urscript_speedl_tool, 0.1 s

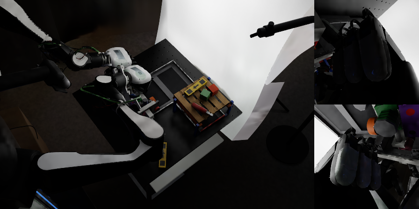R -103 1079 706, -33 85 41, -81 -3 -58, 83, tips 32 125 72, 35 16 80, 23 74 6, 39 72 -7, 54 70 -20. L -146 1097 764, 34 82 -46, 81 -1 58, 17, tips 36 -95 72, 35 -52 75, 19 -74 13, 34 -73 -1, 48 -73 -14. Camera 1142, 0 86 51, 100 0 0

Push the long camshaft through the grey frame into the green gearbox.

speedl(in_tool([0.000, 0.000, 0.000, 0.00, 0.00, 0.00]), a=5) # right
rq_move(9) # right
set_thumb([-0.003, 0.013, -0.001]) # right
set_index([-0.003, -0.013, 0.000]) # right
set_middle([0.000, 0.000, 0.000]) # right
set_ring([0.000, 0.000, 0.000]) # right
set_little([0.000, 0.000, 0.000]) # right
speedl(in_tool([0.000, 0.000, 0.000, -0.03, 0.04, -0.02]), a=5) # left
rq_move(255) # left
set_thumb([0.000, 0.000, 0.000]) # left
set_index([0.000, 0.000, 0.000]) # left
set_middle([0.000, 0.000, 0.000]) # left
set_ring([0.000, 0.000, 0.000]) # left
set_little([0.000, 0.000, 0.000]) # left
